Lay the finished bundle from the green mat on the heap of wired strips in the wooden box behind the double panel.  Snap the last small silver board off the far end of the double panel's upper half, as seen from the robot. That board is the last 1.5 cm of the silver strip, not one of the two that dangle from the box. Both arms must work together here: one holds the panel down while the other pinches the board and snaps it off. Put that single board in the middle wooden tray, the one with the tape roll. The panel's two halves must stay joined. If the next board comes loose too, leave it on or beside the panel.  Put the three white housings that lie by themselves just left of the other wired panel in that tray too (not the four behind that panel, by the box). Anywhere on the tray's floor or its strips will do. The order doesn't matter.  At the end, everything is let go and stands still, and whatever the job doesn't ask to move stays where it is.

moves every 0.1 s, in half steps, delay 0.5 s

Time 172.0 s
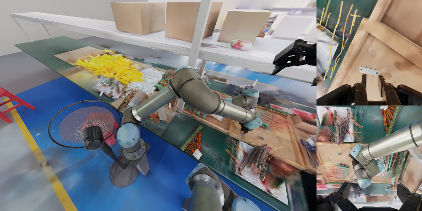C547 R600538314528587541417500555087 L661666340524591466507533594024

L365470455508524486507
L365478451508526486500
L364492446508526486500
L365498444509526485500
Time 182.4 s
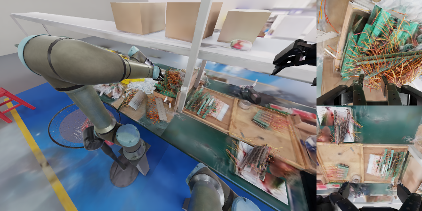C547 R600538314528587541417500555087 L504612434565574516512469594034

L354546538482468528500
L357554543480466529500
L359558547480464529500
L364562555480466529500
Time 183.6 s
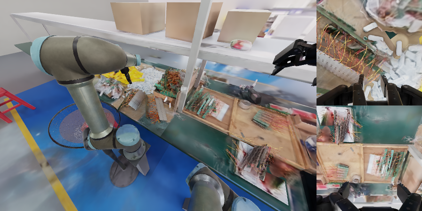C547 R600538314528587541417500555087 L427636456514599511466495594034

L477530543
L492514517
L495506508
hold
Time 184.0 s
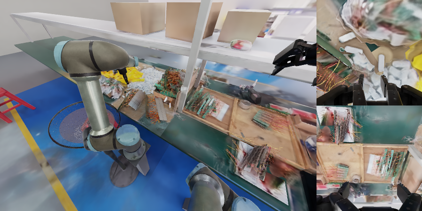C547 R600538314528587541417500555087 L414648472509599508462496592034

hold
hold
hold
L502520499
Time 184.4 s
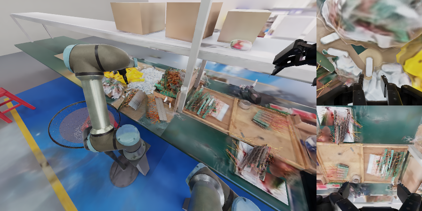C547 R600538314528587541417500555087 L411653479509599508462496592034

L502540499
L505576497498502501500
L508594497
L508586497499504503500
L506562498
L504538500
L504530500
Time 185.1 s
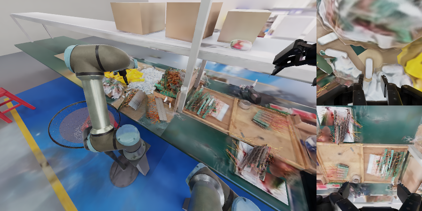C547 R600538314528587541417500555087 L410657480509599509462495592034

L504522500
L503518498
L503512498500500500491
L502508499500500500491
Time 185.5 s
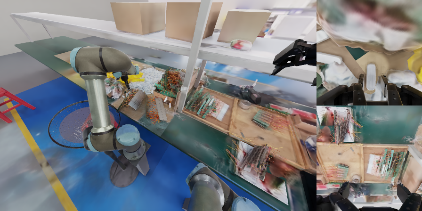C547 R600538314528587541417500555087 L411670479508599508464495593034

L502504499500500500467
L502504499498500501475
L502502499500500500476
L503502501500500500487
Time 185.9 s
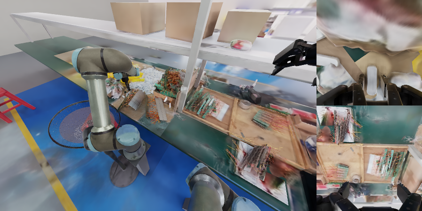C547 R600538314528587541417500555087 L412674480508599508464495593034

L503502501500500500487
L503500501500500500487
hold
hold
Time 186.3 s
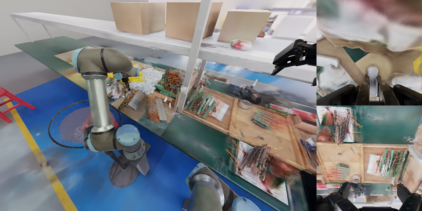C547 R600538314528587541417500555087 L412674479508599508464495593014

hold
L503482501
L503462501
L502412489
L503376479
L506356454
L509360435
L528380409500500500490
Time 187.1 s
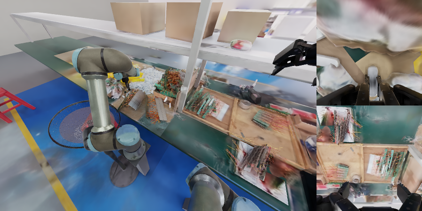C547 R600538314528587541417500555087 L412673479508599508464495593014

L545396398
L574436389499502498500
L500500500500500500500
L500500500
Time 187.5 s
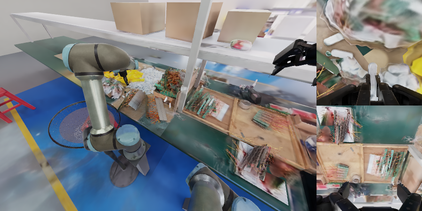C547 R600538314528587541417500555087 L412653474508599508464495593008

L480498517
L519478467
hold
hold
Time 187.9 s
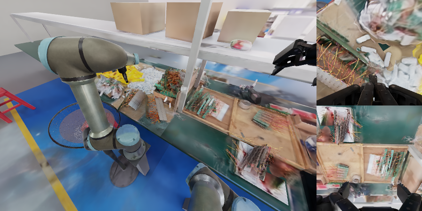C547 R600538314528587541417500555087 L420637457508599508464495593001

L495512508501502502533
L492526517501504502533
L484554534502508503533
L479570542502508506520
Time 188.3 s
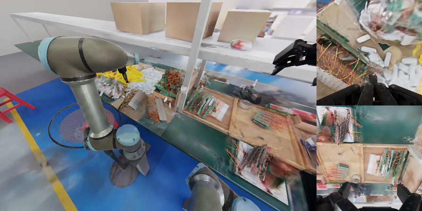C547 R600538314528587541417500555087 L419637458508599508464495593001

L473580548503510508508
L475580547503510508500
L476582548503510508500
L477582546503510508500
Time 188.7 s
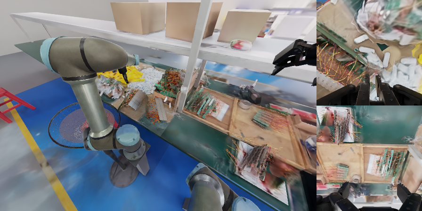C547 R600538314528587541417500555087 L419640460507599509465494594019

L484578534502506503500
L492576521
L496558509
L499544503
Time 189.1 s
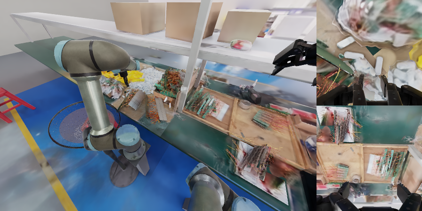C547 R600538314528587541417500555087 L415654469504599510471492595033

L500526500
L500524500
L500518500
L500518500
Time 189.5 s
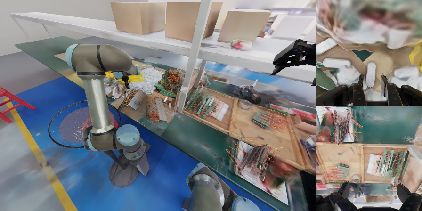C547 R600538314528587541417500555087 L412667475502599511475490596033

L499510498499500503491
L499508498499500503491
L501502497500500500467
L502500499500500500475
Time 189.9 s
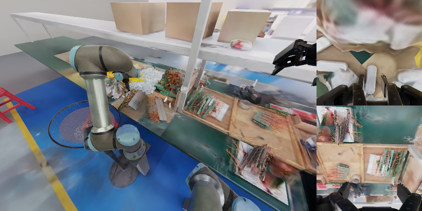C547 R600538314528587541417500555087 L412673475502599511475490596033

L502502499500500500476
L499502498500500500487
L500500500499500498487
L502500499499500498487
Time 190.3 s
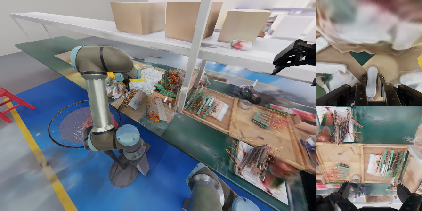C547 R600538314528587541417500555087 L412674475501599511475490596025

hold
hold
hold
L500480500
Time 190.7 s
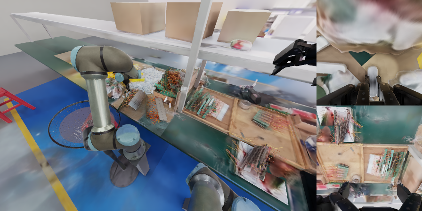C547 R600538314528587541417500555087 L412674475501599511475490596014

L500458500
L502406492
L505372482
L514350458
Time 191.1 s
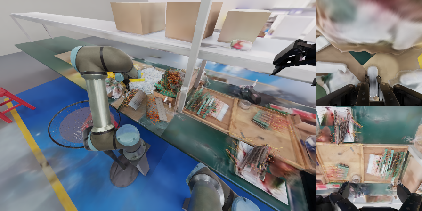C547 R600538314528587541417500555087 L412674475501599511475490596014

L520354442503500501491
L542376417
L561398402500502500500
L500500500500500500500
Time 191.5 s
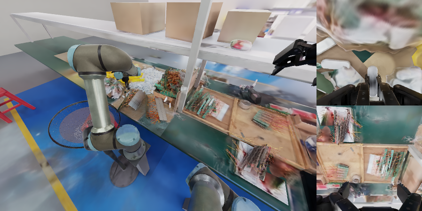C547 R600538314528587541417500555087 L412665474502599510475491596012

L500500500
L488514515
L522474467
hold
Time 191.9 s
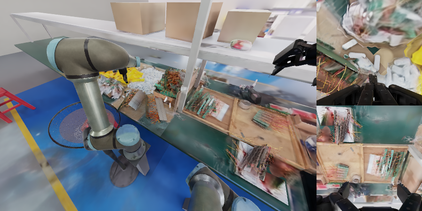C547 R600538314528587541417500555087 L417641462501599511475490596000

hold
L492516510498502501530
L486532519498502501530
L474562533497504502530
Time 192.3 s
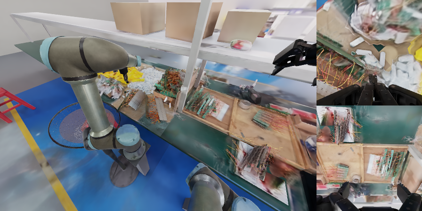C547 R600538314528587541417500555087 L419639460501599511475490596000

L469578541495502503518
L463590547492504503505
L463590547494504502500
L471590537
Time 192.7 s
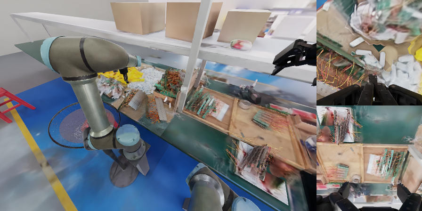C547 R600538314528587541417500555087 L419640461501599511475490596007

L480594529498502501500
L491574515
L494558506
L498532501
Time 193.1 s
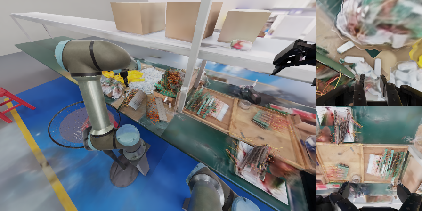C547 R600538314528587541417500555087 L413654468500600507477493597031

L497530499
L498520501
L497518499
L499510498500500500493
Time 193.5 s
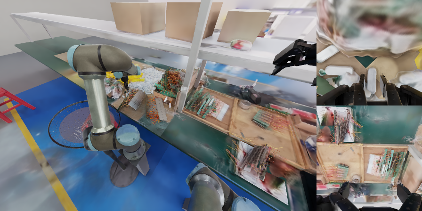C547 R600538314528587541417500555087 L410669473499600506479494598031

L499506498498500501493
L499504498498500501485
L500502500500500500491
L503502501500500500492
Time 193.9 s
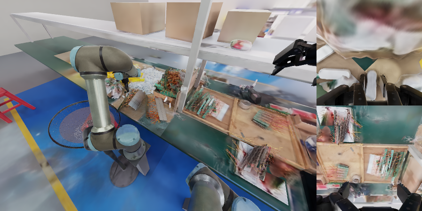C547 R600538314528587541417500555087 L410674473499600506479494598031

hold
hold
hold
hold
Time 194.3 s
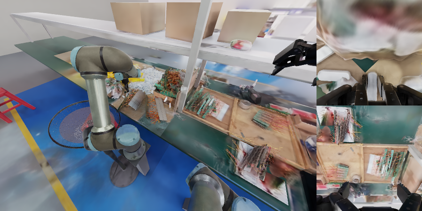C547 R600538314528587541417500555087 L409675473499600505479495598020

L500490500
L500478500
L500458500
L499444503
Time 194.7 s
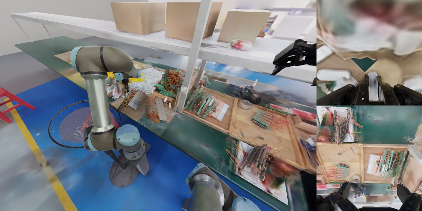C547 R600538314528587541417500555087 L410675473499600505479494598015

L499450503
L499464503
L499482503
L499488503
L499494503
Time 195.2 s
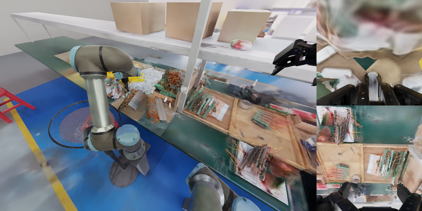C547 R600538314528587541417500555087 L410671472499600504479495598015

L501496502
L499496503
L499496503
hold
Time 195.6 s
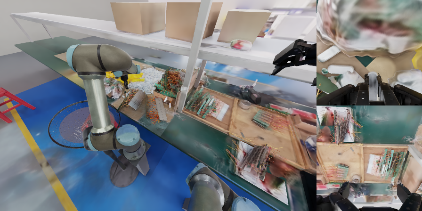C547 R600538314528587541417500555087 L410666473499600505479495598015

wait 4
L501480497
L502460496
L510416479
L520388464
L538372440
L550382426
L573420406499500498500
